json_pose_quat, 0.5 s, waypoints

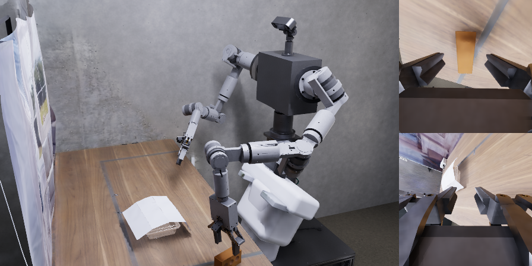R 519 22 153, 52 68 -52, 6 -64 -77, 35. L 541 640 81, -12 -4 -99, 36 -93 0, 74. Camera 1020 1681 923, -32 -88 -34, -94 34 0
{"right": {"position": [0.519, 0.022, 0.153], "rotation": [0.415, -0.867, 0.087, -0.259], "gripper": 0.035}, "left": {"position": [0.541, 0.640, 0.081], "rotation": [0.010, 0.981, 0.183, -0.065], "gripper": 0.074}}

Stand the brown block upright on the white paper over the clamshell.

{"right": {"gripper": 0.036}, "left": {"position": [0.533, 0.637, 0.034], "rotation": [0.009, 0.981, 0.183, -0.065]}}
